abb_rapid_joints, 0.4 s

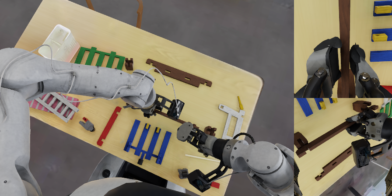R joints 26 -26 -31 -130 -105 -35 -21, 281 -69 244, -1 65 -76, 17 75 64, 119. L joints 5 -55 16 -100 25 -20 -50, 354 71 84, 0 -27 -96, -100 1 0, 11. Camera 204 42 920, 22 9 -97, 39 -92 0
T_ROB_R: MoveAbsJ [25.8,-26.0,-31.0,-130.5,-105.3,-35.3,-20.6], vmax, fine, tool0;
T_ROB_R: g_MoveTo 119.5;
T_ROB_L: MoveAbsJ [5.1,-54.9,15.9,-99.6,25.3,-20.4,-50.3], vmax, fine, tool0;
T_ROB_L: g_MoveTo 10.5;

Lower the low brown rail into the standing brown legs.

T_ROB_R: g_MoveTo 120.2;
T_ROB_L: MoveAbsJ [5.6,-55.3,16.1,-99.2,25.7,-20.4,-50.0], vmax, fine, tool0;
T_ROB_L: g_MoveTo 0.0;
